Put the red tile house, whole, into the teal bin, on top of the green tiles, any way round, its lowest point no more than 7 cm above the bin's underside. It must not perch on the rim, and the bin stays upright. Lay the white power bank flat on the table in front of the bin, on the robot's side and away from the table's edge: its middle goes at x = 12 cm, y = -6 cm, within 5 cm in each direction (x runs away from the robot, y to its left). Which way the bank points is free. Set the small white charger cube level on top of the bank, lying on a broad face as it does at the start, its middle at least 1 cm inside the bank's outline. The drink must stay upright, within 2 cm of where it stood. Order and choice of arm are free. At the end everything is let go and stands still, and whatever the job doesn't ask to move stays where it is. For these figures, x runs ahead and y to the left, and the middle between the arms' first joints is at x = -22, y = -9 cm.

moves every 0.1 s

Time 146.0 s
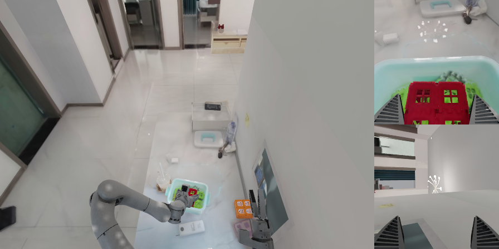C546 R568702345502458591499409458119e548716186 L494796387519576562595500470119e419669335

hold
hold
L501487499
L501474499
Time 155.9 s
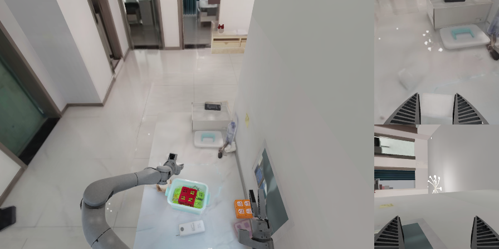C546 R568702345502458591499409458119e548716186 L478778429520574564596500470059e409664328

L507500469500511501500
L508501462499513500500e475504482
L505499477499508500500e481505487
L503502476499507500500
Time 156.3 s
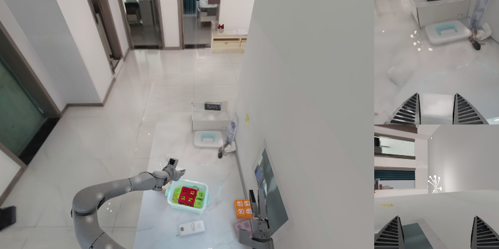C546 R568702345502458591499409458119e548716186 L481777418529574561591500458059e402664322

L506504467500510500500
L508503462499512500500
L505500477499508500500
L504500477500508501500
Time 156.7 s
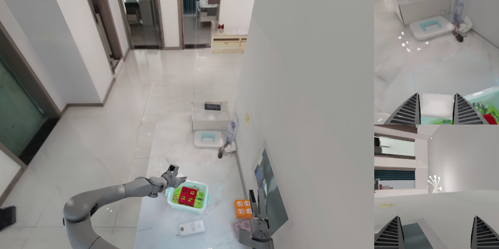C546 R568702345502458591499409458119e548716186 L484778407537574557584500446059e396665316

L506501468500511501500
L508501462499512500500e480509480
L504500477500508500500e486509486
L503504474499508500500
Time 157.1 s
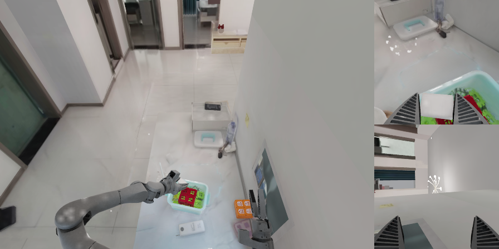C546 R568702345502458591499409458119e548716186 L487777395544574551576500435059e390667310

L506504466499511501500
L507501463500512501500
L504501477500507500500
L504501476499507500500
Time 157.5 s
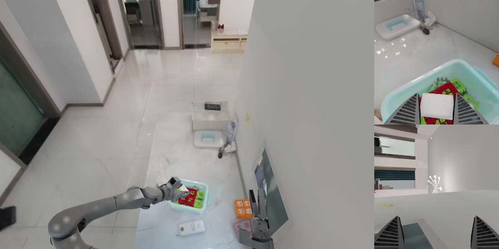C546 R568702345502458591499409458119e548716186 L490777384550574545566500425059e386668305

L506502468499511500500
L507501463500513500500
L503501477500507501500
L504501476500507501500
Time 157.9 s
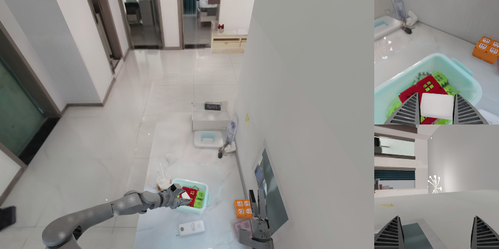C546 R568702345502458591499409458119e548716186 L493777372556574538555500417059e383671299

L506502468500511501500
L507502462499512500500
L503501477499507500500
L503502477499507500500
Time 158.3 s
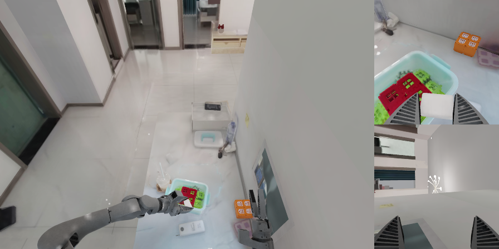C546 R568702345502458591499409458119e548716186 L496778361561574529544500410059e381673294

L505504469500511501500e497502490
L507504463500512501500e496503490
L505498482501507500500
L504508483500508500500
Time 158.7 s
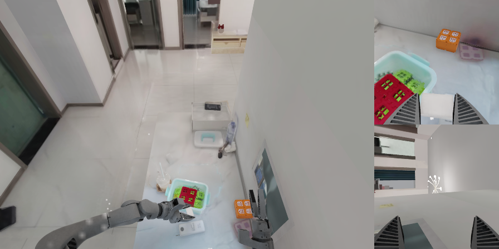C546 R568702345502458591499409458119e548716186 L498779349564574521531500405059e380675292

L503521476500512501500
L503521477499511500500
L502527484499509500500
L500535490499509500500e513495532
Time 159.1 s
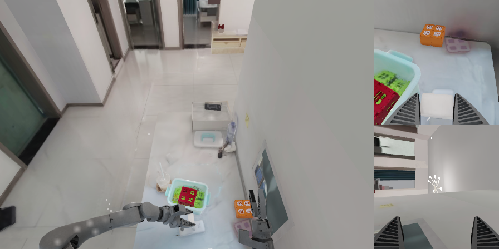C546 R568702345502458591499409458119e548716186 L500788343567574512517501401059e381676296

L499534489498509501500e515495532
L498529494500508501500
L499528495500506501500
L498526494499505501500
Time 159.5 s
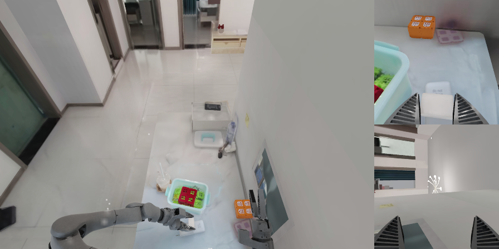C546 R568702345502458591499409458119e548716186 L500798341567574506507501400059e386676307

L498521496499504501500
L498517497499503501500
L498514497499503500500
L498512497499503500500
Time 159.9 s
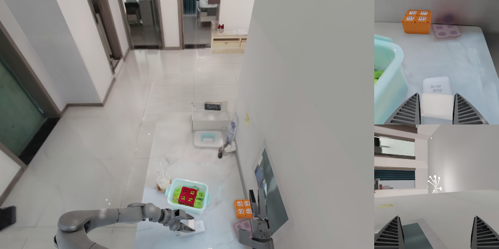C546 R568702345502458591499409458119e548716186 L500804341568574502504500400059e388678311

L498510497500503501500
L499509497500503501500
L499508498
L498507498
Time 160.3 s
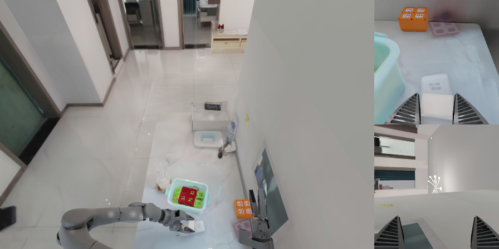C546 R568702345502458591499409458119e548716186 L500806340567574501501500400059e390679314

L498507499
L498507500
L498505500
L499503500
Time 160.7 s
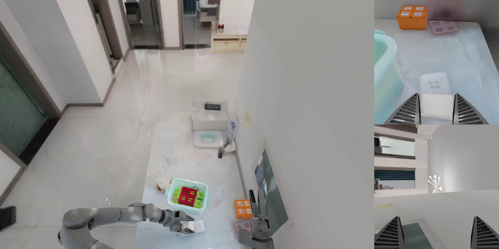C546 R568702345502458591499409458119e548716186 L500808340567574500501500400059e390680314

L499502500
L498502500
L498502500
L499502500
L499502500
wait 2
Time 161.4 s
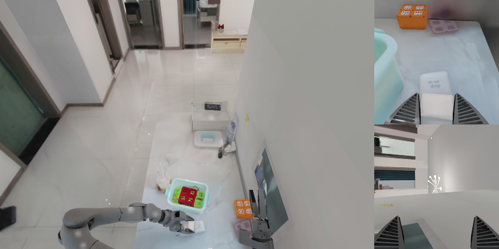C546 R568702345502458591499409458119e548716186 L500808340567574500501500400059e390680315

hold
hold
L500500500500501500526
L500500500500501500526
L500500499500501500515
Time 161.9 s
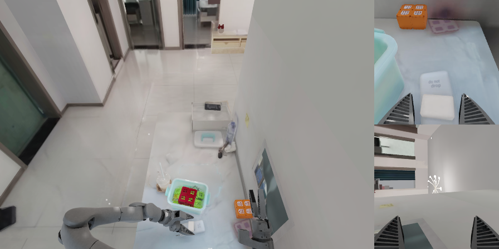C546 R568702345502458591499409458119e548716186 L500808340567574500500500400083e390680315

hold
hold
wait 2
L497489499
L494479498
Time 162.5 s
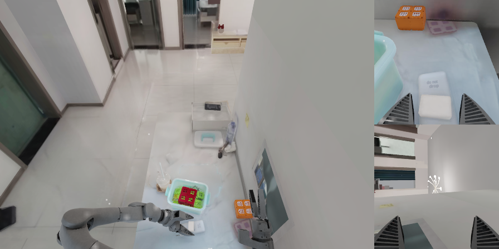C546 R568702345502458591499409458119e548716186 L499806339567574499499499400083e389679312

L487468499
L481462499
L480461503
L482464505
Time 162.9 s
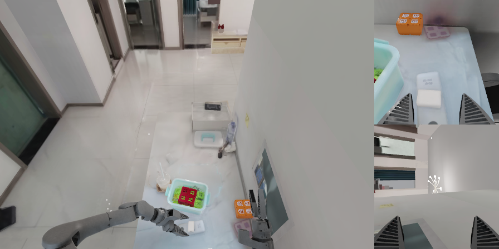C546 R568702345502458591499409458119e548716186 L491794335566575497498498400083e381676297

L491477507502498499500
L500487510502498499500e495509484
L500497502
L500502496
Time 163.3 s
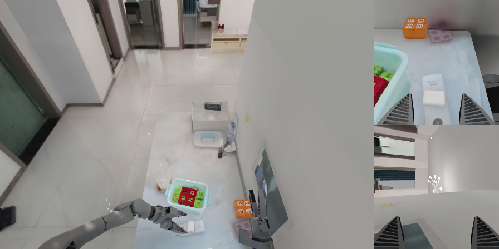C546 R568702345502458591499409458119e548716186 L490789338567574500500500400083e378679289

L500501498
hold
hold
hold
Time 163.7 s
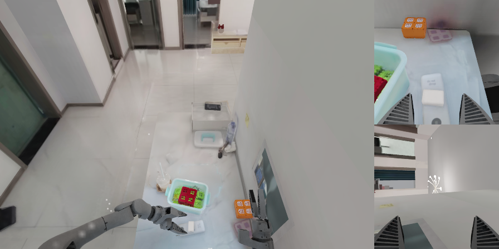C546 R568702345502458591499409458119e548716186 L490789337567574500500500400083e378679289

hold
hold
hold
hold
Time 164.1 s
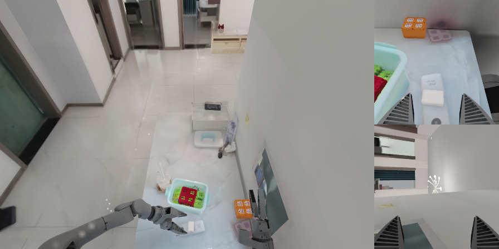C546 R568702345502458591499409458119e548716186 L490789337567574500500500400083e378679289

hold
hold
hold
hold
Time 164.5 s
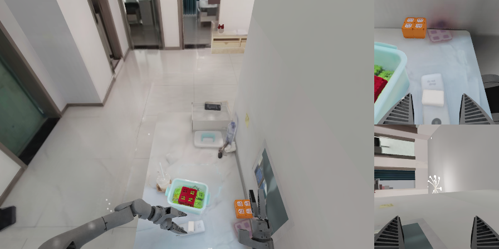C546 R568702345502458591499409458119e548716186 L490789337567574500500500400083e378679289

done
